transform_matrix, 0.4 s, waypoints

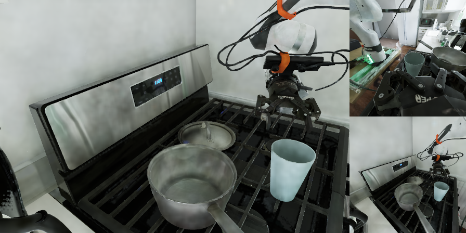R 385 -149 210, -34 89 -31, 93 36 0, 87. Camera 334 387 502, 52 -72 -47, -82 -57 -4
matrix: -0.111 0.932 -0.345 0.385 0.290 0.362 0.886 -0.149 0.951 -0.002 -0.311 0.210; gripper: 0.087

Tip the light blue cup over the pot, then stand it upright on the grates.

done
